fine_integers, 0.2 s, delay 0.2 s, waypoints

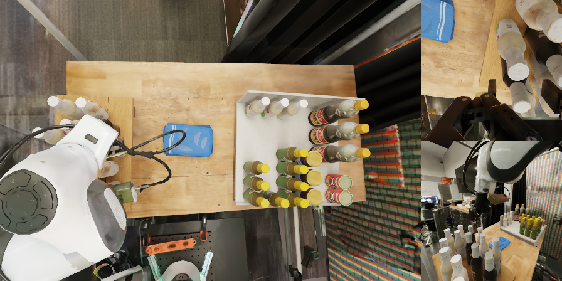R 497 194 298, 25 5 -97, -19 98 0, 53. Camera 452 7 912, 8 -14 -99, -2 -99 14
49718,19435,29768,-2800,28757,391,5251

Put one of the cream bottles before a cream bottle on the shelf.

49180,19860,24352,-2864,28710,378,5224
